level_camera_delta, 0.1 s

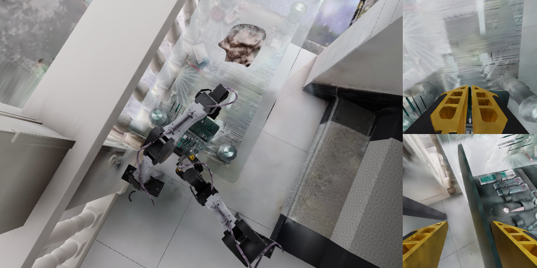R -85 1029 -9, -46 68 57, 77 -1 64, 67. L 42 991 254, 10 98 14, 81 0 -59, 3. Camera 1043, 0 99 13, 100 0 0

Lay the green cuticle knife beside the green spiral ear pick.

R511523485495500497499 L455467517502492498497
